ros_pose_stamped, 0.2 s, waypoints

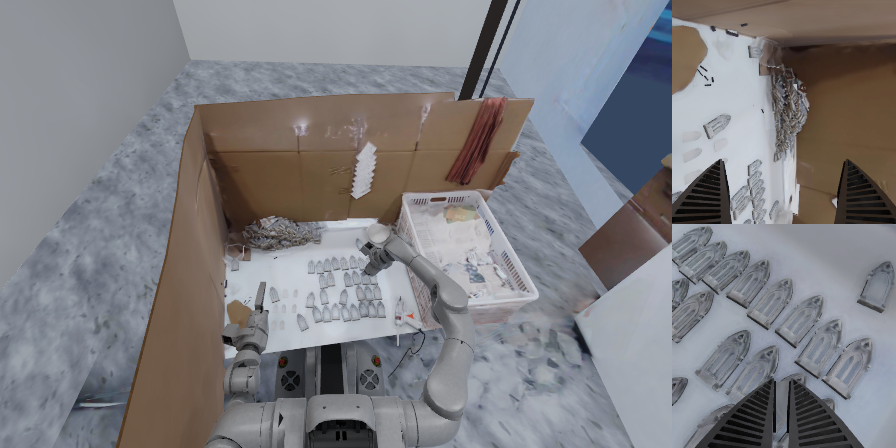R 672 -156 29, 26 25 -93, 69 -72 0, 13. L 432 250 232, 92 0 -39, 39 0 92, 119. Camera -112 34 1236, 67 -4 -74, -2 -100 3
right_pose: {position: {x: 0.6722, y: -0.1560, z: 0.0287}, orientation: {x: -0.912, y: -0.367, z: -0.171, w: 0.068}}
right_gripper: {position: 0.0131}
left_pose: {position: {x: 0.4324, y: 0.2501, z: 0.2319}, orientation: {x: 0.588, y: 0.589, z: 0.390, w: 0.394}}
left_gripper: {position: 0.1187}

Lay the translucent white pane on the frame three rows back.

right_pose: {position: {x: 0.6712, y: -0.1560, z: 0.0276}, orientation: {x: -0.911, y: -0.370, z: -0.170, w: 0.069}}
right_gripper: {position: 0.0263}
left_gripper: {position: 0.1186}
